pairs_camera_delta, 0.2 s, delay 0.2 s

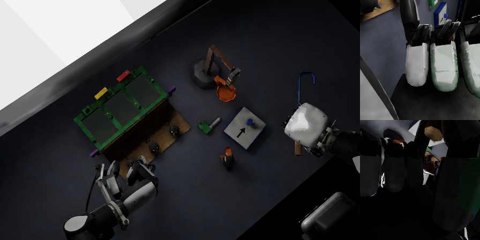R 318 45 1148, -17 40 90, 68 71 -19, 20, tips 30 95 69, 32 50 73, 19 75 5, 35 73 -7, 50 72 -24. L -133 113 1156, -11 -36 93, 98 -19 4, 48, tips 38 -115 67, 38 -41 71, 19 -76 8, 34 -74 -5, 46 -74 -24. Camera 1218, 0 -22 -97

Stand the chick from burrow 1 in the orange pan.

R: position x=+0 y=+0 z=+0 grip=-20 thumb thumb_x=+0 thumb_y=+0 thumb_z=+0 | L: position x=+2 y=+1 z=+3 rotation rx=-0.1 ry=-0.1 rz=+0.5 grip=-3 thumb thumb_x=+0 thumb_y=+0 thumb_z=+0 index index_x=+0 index_y=+0 index_z=+0
